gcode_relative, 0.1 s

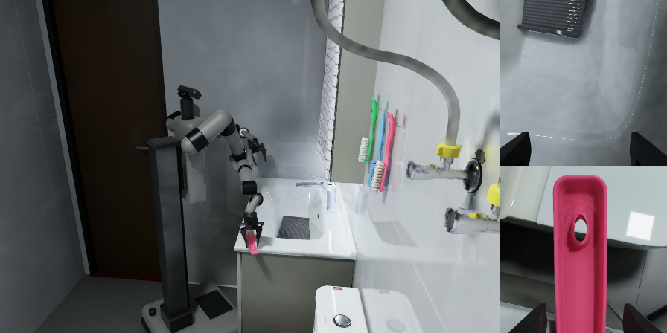R 74 -474 15, -26 -50 -82, -88 47 -1, 41. L 465 22 161, 5 -55 -83, -76 52 -38, 54. Base. Camera -676 -1582 851, 52 78 -34, 83 -56 0

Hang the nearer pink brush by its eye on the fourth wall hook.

T1 G91 G1 X-0.1 Y0.5 Z-1.6 A0.0 B0.0 C0.0 S0.0
T2 G91 G1 X0.0 Y0.0 Z0.0 A0.0 B0.0 C0.0 S55.0
